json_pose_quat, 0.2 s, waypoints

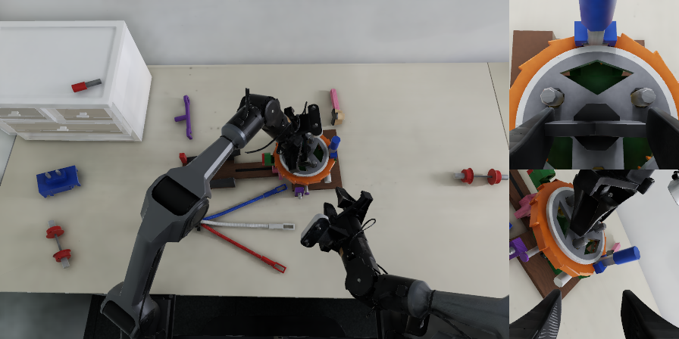R 240 -132 183, 87 15 -48, 49 -45 75, 41. L 389 -76 118, -1 -47 -88, -100 -6 4, 63. Camera -11 4 989, 37 5 -93, 2 -100 -4
{"right": {"position": [0.240, -0.132, 0.183], "rotation": [0.211, 0.712, 0.481, 0.467], "gripper": 0.041}, "left": {"position": [0.389, -0.076, 0.118], "rotation": [0.180, 0.711, -0.660, 0.164], "gripper": 0.063}}

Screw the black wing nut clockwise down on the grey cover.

{"right": {"gripper": 0.042}, "left": {"position": [0.389, -0.076, 0.127], "rotation": [0.179, 0.709, -0.659, 0.176], "gripper": 0.062}}
